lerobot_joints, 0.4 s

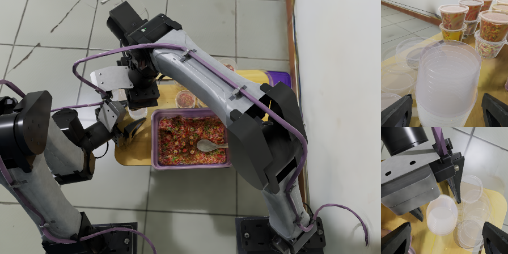R joints 40 126 111 -60 -20 -64, 338 124 125, -4 41 -91, 96 25 8, 66. L joints 7 125 19 78 55 23, 329 134 29, 61 -75 -27, -77 -63 1, 65. Camera 60 1 727, 30 -3 -95, -4 -100 2
{"right_j1.pos": 39.6, "right_j2.pos": 126.5, "right_j3.pos": 110.9, "right_j4.pos": -60.0, "right_j5.pos": -20.0, "right_j6.pos": -63.6, "right_grip.pos": 74, "left_j1.pos": 7.4, "left_j2.pos": 125.0, "left_j3.pos": 19.4, "left_j4.pos": 77.5, "left_j5.pos": 55.2, "left_j6.pos": 23.0, "left_grip.pos": 72}

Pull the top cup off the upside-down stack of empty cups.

{"right_j1.pos": 39.5, "right_j2.pos": 127.7, "right_j3.pos": 110.0, "right_j4.pos": -59.4, "right_j5.pos": -19.5, "right_j6.pos": -63.2, "right_grip.pos": 69, "left_j1.pos": 7.6, "left_j2.pos": 124.7, "left_j3.pos": 19.8, "left_j4.pos": 76.5, "left_j5.pos": 55.8, "left_j6.pos": 23.6, "left_grip.pos": 67}
